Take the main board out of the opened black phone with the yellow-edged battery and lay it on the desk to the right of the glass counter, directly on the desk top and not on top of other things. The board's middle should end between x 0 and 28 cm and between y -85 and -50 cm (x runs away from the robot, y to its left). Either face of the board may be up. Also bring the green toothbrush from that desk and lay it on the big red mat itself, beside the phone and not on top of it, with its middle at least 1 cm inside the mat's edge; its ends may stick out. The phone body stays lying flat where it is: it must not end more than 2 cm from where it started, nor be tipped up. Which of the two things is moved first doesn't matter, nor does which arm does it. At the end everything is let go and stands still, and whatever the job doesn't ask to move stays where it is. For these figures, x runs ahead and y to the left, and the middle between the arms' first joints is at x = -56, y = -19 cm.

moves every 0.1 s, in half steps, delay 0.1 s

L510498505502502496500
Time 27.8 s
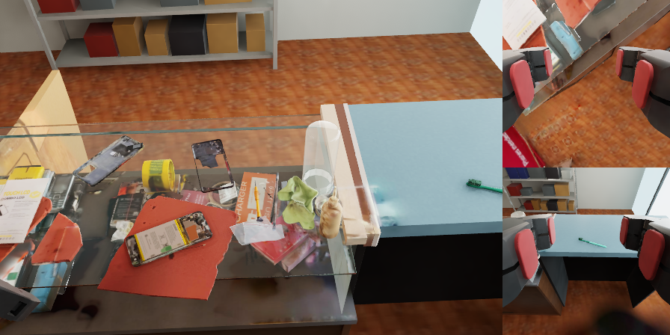C545 R623592319496539592600500504106e660605201 L388663344500595531577520439106e343607301

L526496511505506490500
L532496514506506489500e478500476
L531496515507506490500e476498474
L529494514507506490500
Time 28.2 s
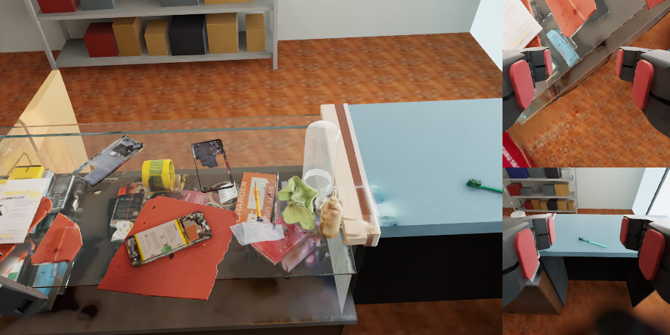C545 R623592319496539592600500504106e660605201 L392662345506594534576518438106e341608298

L526496511505504490500
L526496511506504489500
L529496514506506489500
L529496514506506489500
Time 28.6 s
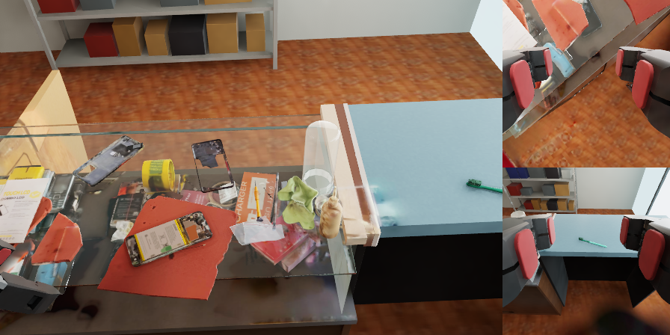C545 R623592319496539592600500504106e660605201 L397662347514592537575515435106e338611295

L529494514506506489500
L529496514506506489500
L526496514506506492500
L525496512506506492500
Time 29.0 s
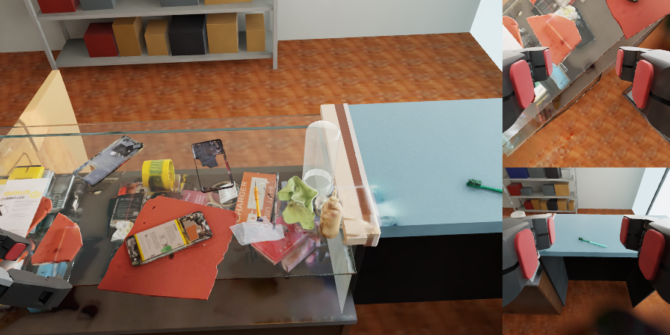C545 R623592319496539592600500504106e660605201 L402661350522589541573512433106e336615292

L529496514506506489500
L529496514506506489500
L529496514506506489500
L529496514506506489500
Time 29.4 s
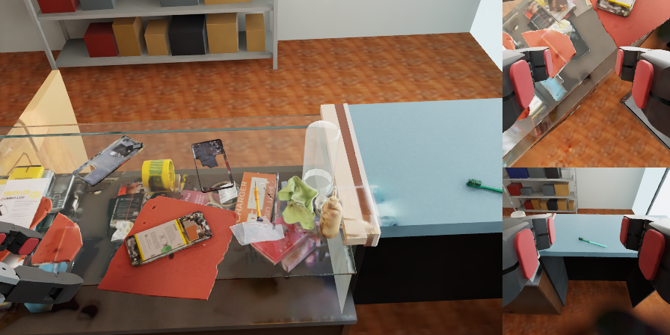C545 R623592319496539592600500504106e660605201 L407661352530585543571510430106e335620289

L526498511505504490500e502528496
L526498511505504490500e503530494
L529496514506506489500
L531496515506506489500
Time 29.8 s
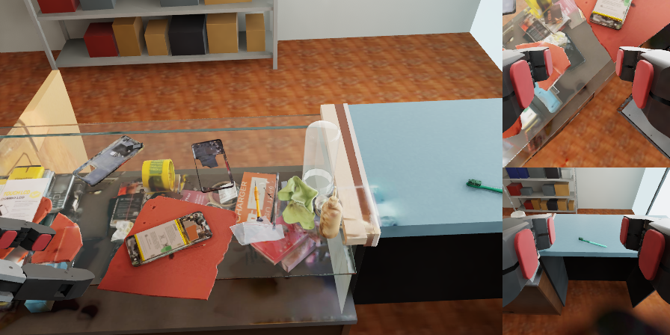C545 R623592319496539592600500504106e660605201 L412660354538581545569508428106e334625286

L529498514507506490500
L529498514507506490500
L525498512505504490500
L525496512506506489500
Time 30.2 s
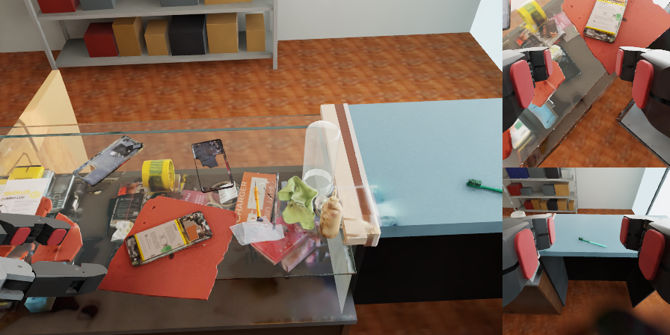C545 R623592319496539592600500504106e660605201 L417660356545576547567507426106e334631282

L529496514506506489500
L529498514506506489500
L529498514506506489500
L529498514506506489500
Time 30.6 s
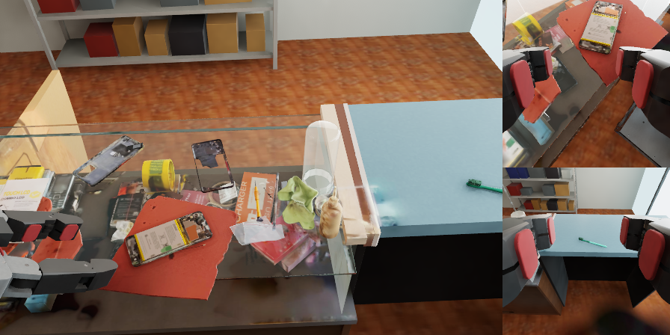C545 R623592319496539592600500504106e660605201 L422660359552570549564505424106e333637278

L525498512505504490500
L525498512505504490500
L526498514507506490500e515536489
L529498514506506489500e516538488
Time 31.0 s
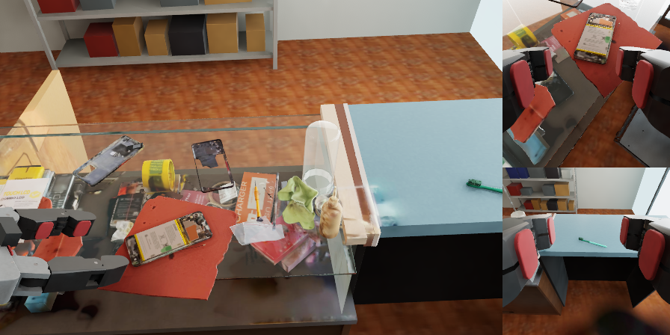C545 R623592319496539592600500504106e660605201 L427660361559564549562504421106e334642274

L529498514506506489500
L529498514508506488500
L525500512505504490500
L525500512505504490500
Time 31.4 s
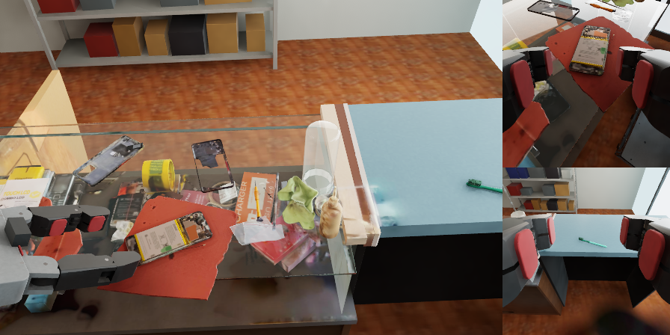C545 R623592319496539592600500504106e660605201 L433660363565557549558503419106e337649271

L528498515506506489500
L529500514506506489500
L529498514506506489500
L529498514506504489500
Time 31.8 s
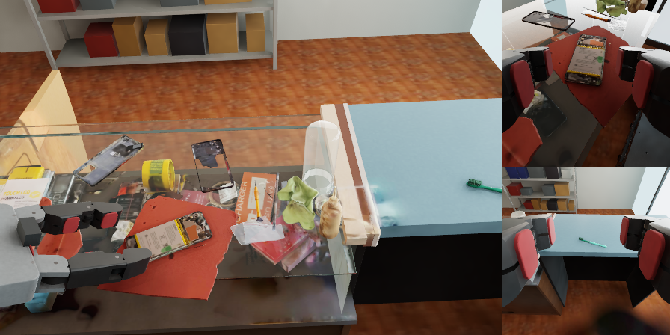C545 R623592319496539592600500504106e660605201 L438660366571550549555502417106e340655269

L525498512507504490500
L524500514507504490500
L526500514506506489500
L528500512505506487500
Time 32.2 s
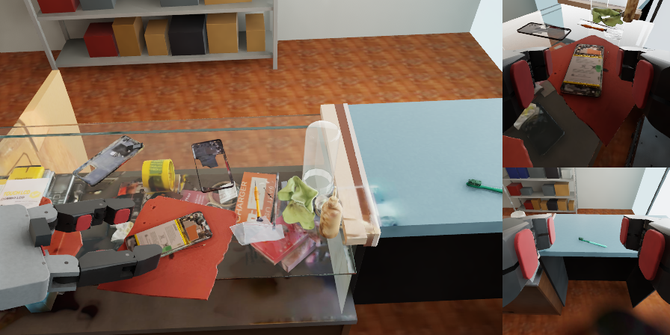C545 R623592319496539592600500504106e660605201 L443661368576543548552503415106e344660266

L528500515506504489500
L529500514506506489500
L525498512505506490500
L524498514505504490500
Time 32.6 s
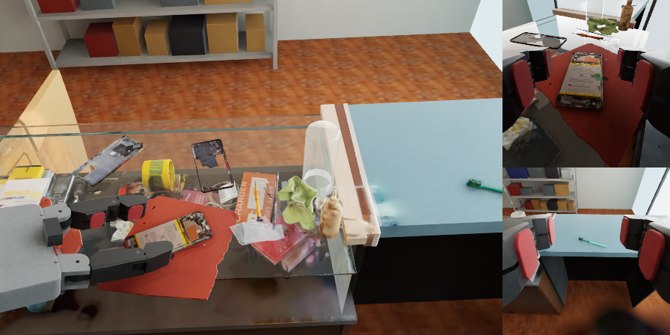C545 R623592319496539592600500504106e660605201 L448661371581535547549503413106e349665266

L526500514506504489500
L528500512506504489500
L525500512506504489500
L522500512505504490500
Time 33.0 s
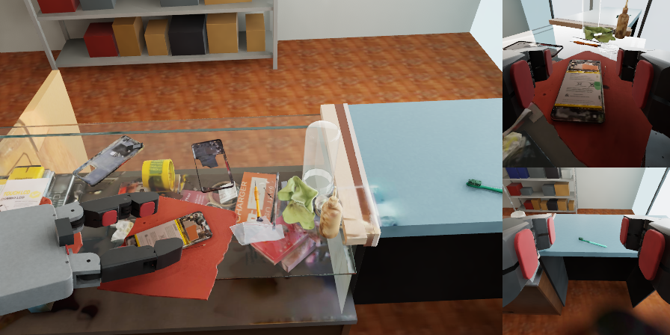C545 R623592319496539592600500504106e660605201 L453662373585527545546503411106e353669265

L522500512505504493500
L518498511505504493500
L517498509505504493500
L515498508503502494500
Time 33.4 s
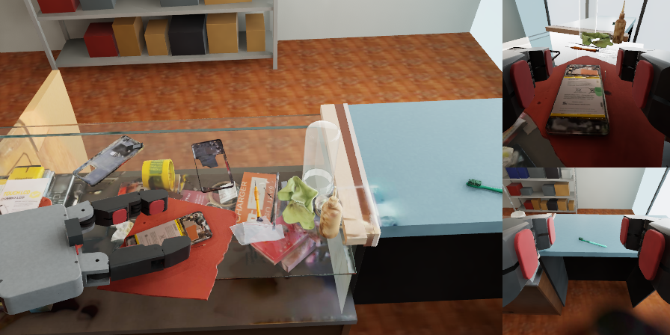C545 R623592319496539592600500504106e660605201 L457662374588521543543503410106e357672266

L515500508503502494500
L514500509503502494500
L512498508503502494500
L512498508
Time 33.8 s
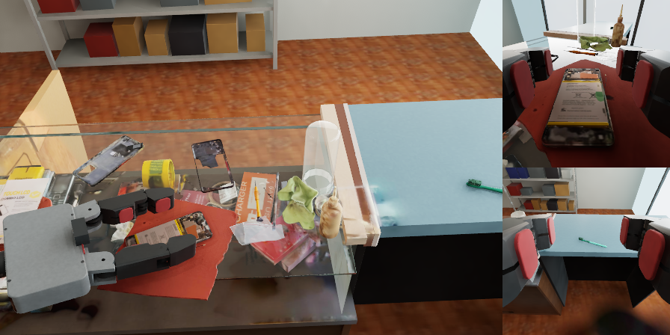C545 R623592319496539592600500504106e660605201 L459662375589517542542504409106e360673267

L510500507502502496500
L510498507
L511498506502502496500
L508498506
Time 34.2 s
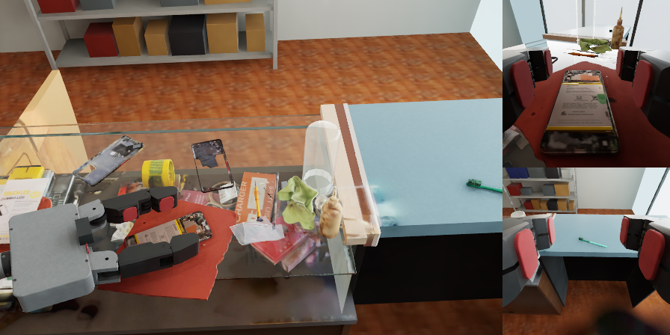C545 R623592319496539592600500504106e660605201 L461663376590515541541504409106e362674268

L507498505503500497500
L505500506
L508500506500500497500
L508498506
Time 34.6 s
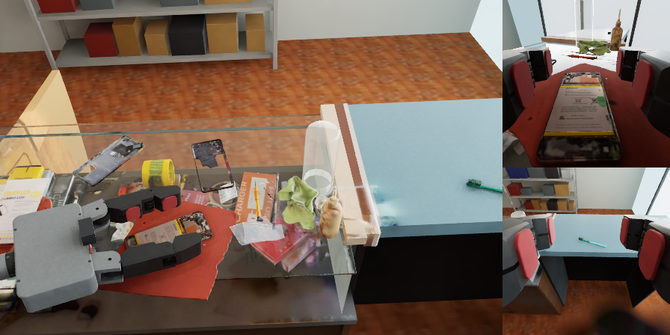C545 R623592319496539592600500504106e660605201 L462663377591513540540504409106e363674268

L507498505503502497500
L505498506
L507498505
L507498505500500497500
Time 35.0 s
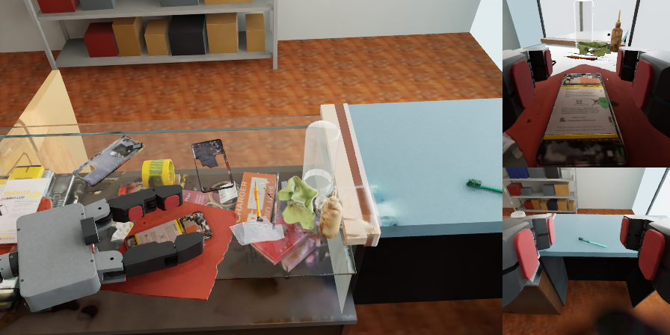C545 R623592319496539592600500504106e660605201 L463663377591511540540505408106e364675269

L505500506
L507500505501500499500
L507500505503502497500
L507500505
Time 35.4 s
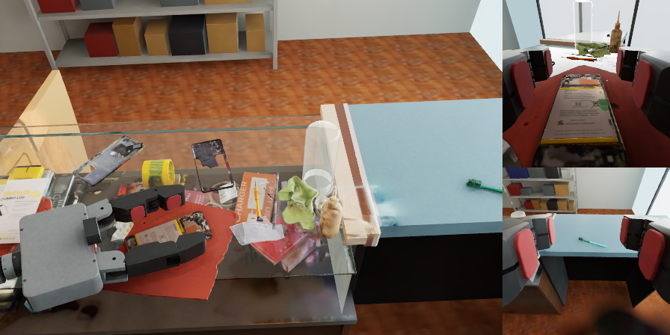C545 R623592319496539592600500504106e660605201 L464663378591510539539505408106e365675269

L504498504
L503498503
L503498503
L503498503
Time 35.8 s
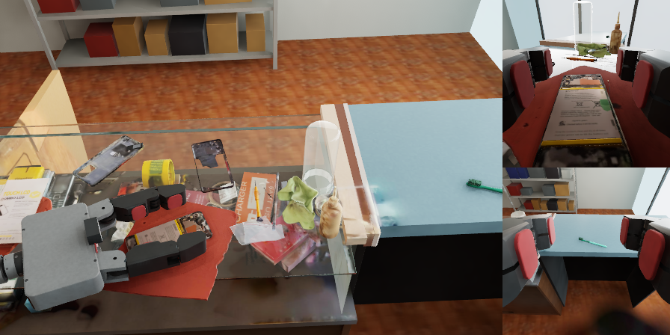C545 R623592319496539592600500504106e660605201 L464663378592509539539505408106e366675269

L501498504
L501500504
L503500503
L503498503
L503498503
L503498503
L501500504
L503500503
L503498503
L500502508500496500500
L500504511500492500500
L500506511501490499500
L498506510501492499500
L500506508500494500500
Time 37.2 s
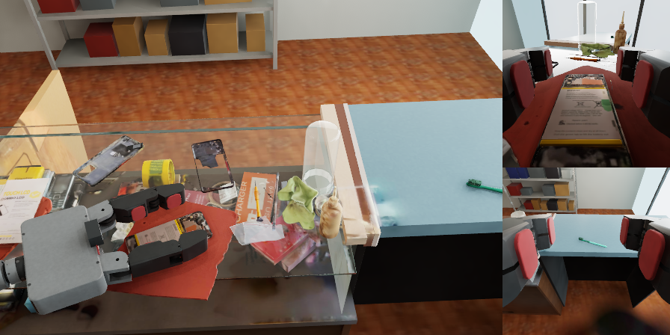C545 R623592319496539592600500504106e660605201 L464664379590509543543505410106e366677266

L500504508500494500500
L500502508
L500502508500496500500
L501500507501494499500
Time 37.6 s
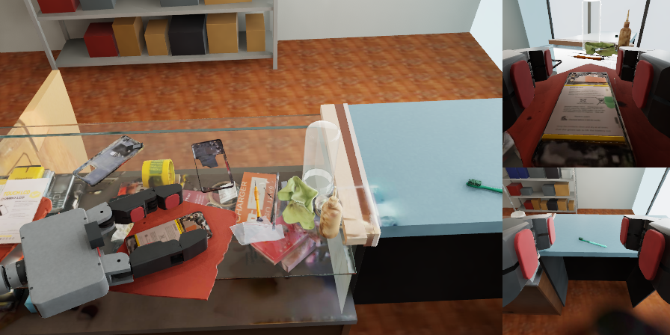C545 R623592319496539592600500504106e660605201 L463664380588509546546505411106e367678264

L501502507
L501502507500496500500
L498502507
L498502507500496500500
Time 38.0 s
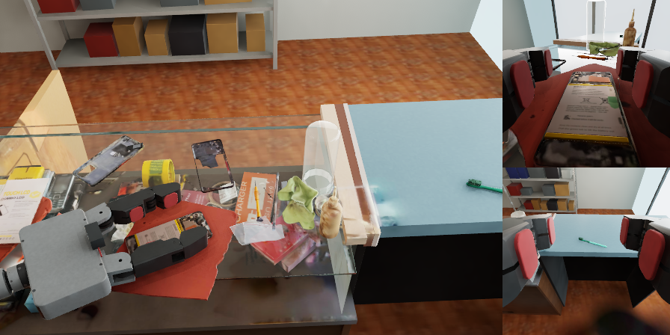C545 R623592319496539592600500504106e660605201 L462665381587508549549506413106e368679262

L501502507
L501502507501496499500
L501502507501494499500
L501502507
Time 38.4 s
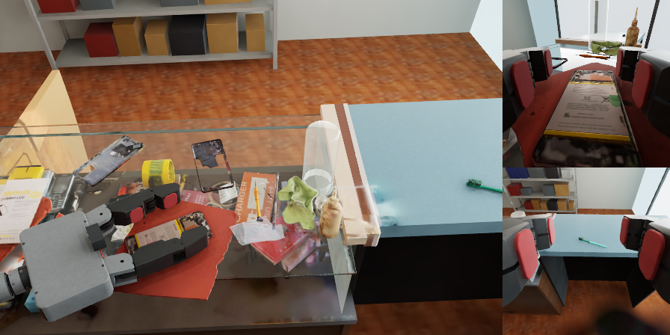C545 R623592319496539592600500504106e660605201 L462666382585508551551506414106e368679260

L498502507500496500500
L500502506
L501502504
L501500504
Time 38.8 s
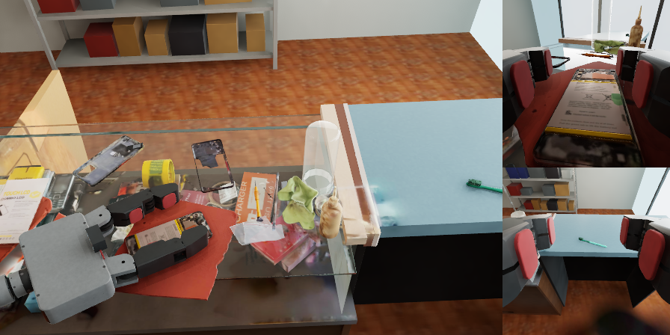C545 R623592319496539592600500504106e660605201 L462666382584508553553506415106e369680258

L503498503
L503498503
L501498504
L501498504
L503498503
L503498503
L503498503
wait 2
L501500504
L500502506
hold
L501502501
L501504504
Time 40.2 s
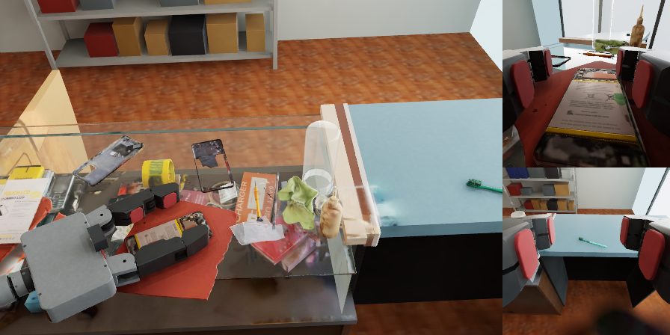C545 R623592319496539592600500504106e660605201 L462667383584508553553506415106e369680259

hold
L500500500
L500502500
L500504500
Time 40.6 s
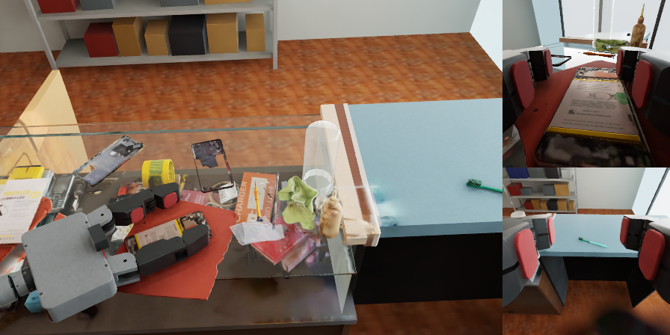C545 R623592319496539592600500504106e660605201 L462667384584508553553506415106e370680259

L503504500
L501504501
hold
hold
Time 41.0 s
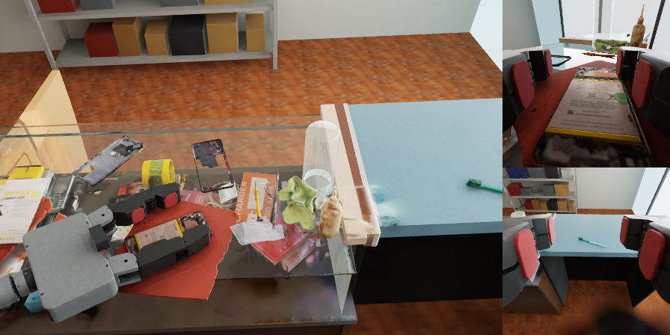C545 R623592319496539592600500504106e660605201 L462667384584508553553506415106e370680259

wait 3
L500502497
L500502497
L500502497
L500502497
hold
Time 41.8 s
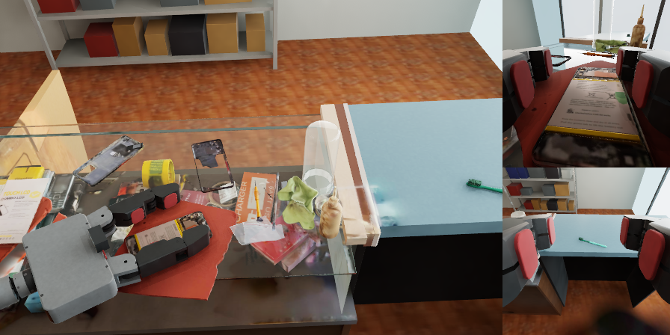C545 R623592319496539592600500504106e660605201 L462667383584508554553506416106e370680258

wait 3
L500502497
L502500496
hold
L503502497
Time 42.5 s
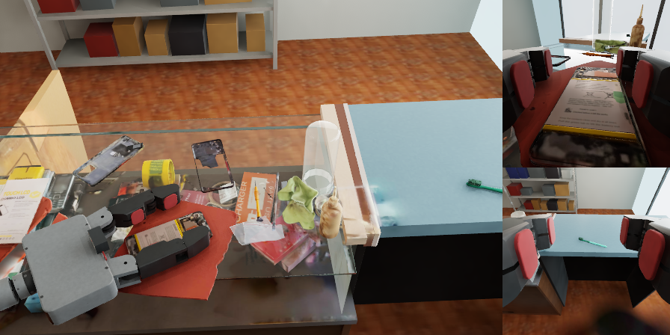C545 R623592319496539592600500504106e660605201 L462667383584507554553506416106e370680258

L502502496
hold
hold
hold
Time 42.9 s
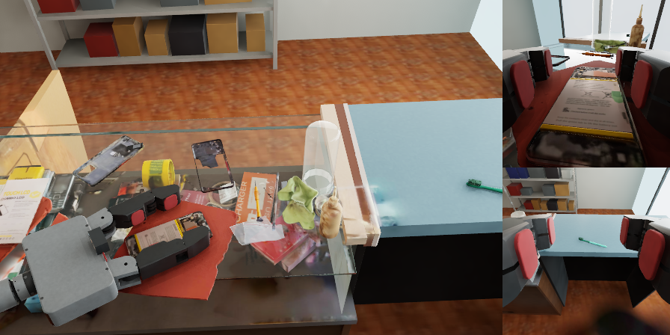C545 R623592319496539592600500504106e660605201 L462667382584507554553506416106e370680257

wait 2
L501500499
L503500497
L502500496
L502500496
L502500496
L503500497
